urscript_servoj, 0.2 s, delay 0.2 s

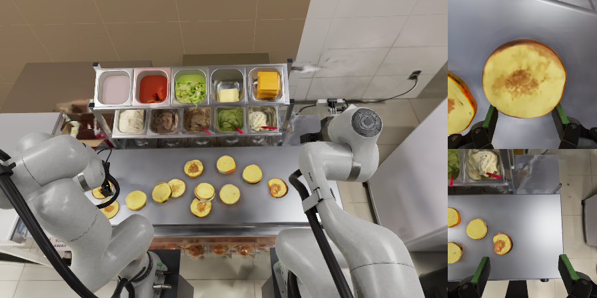R joints -3 -62 -7 -160 -4 125 -5, 349 -359 395, 46 -2 -89, 2 -100 3, 85. L joints 46 15 -13 -151 14 165 -83, 367 518 9, 0 0 -100, 96 27 0, 70. Camera -184 -38 1189, 54 1 -84, -1 -100 -2
servoj([-0.0458, -1.0863, -0.1139, -2.7899, -0.0669, 2.1877, -0.0909]) # right
rq_move(1) # right
servoj([0.8037, 0.2690, -0.2252, -2.6309, 0.2382, 2.8840, -1.4527]) # left
rq_move(48) # left

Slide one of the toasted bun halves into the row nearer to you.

servoj([0.8402, 0.1962, -0.2733, -2.6436, 0.1632, 2.8253, -1.3908]) # left
rq_move(47) # left
